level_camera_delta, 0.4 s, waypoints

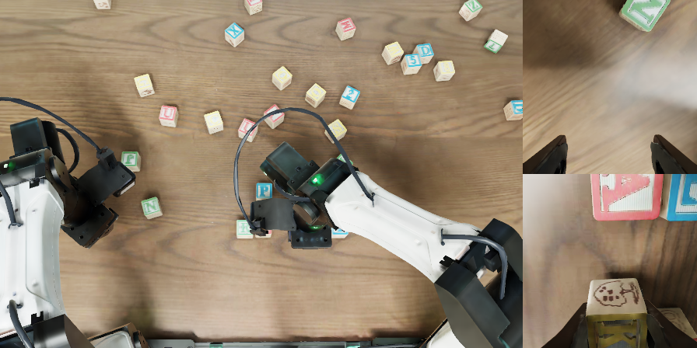R 97 860 189, -4 100 0, -1 0 100, 30. L -252 796 187, 6 100 5, 77 -1 -64, 51. Camera 900, 3 95 32, 100 -3 0

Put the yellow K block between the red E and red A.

R502513503499501497484 L500500500
